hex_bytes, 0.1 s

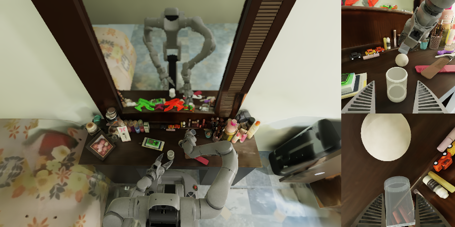R 151 1418 733, 15 74 66, -60 -47 65, 64. L -56 1384 497, 49 44 75, 84 0 -54, 84. Camera 1468, -2 83 56, 100 2 0

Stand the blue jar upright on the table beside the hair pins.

7DB7D78058287C0641A118008008008008008004C7
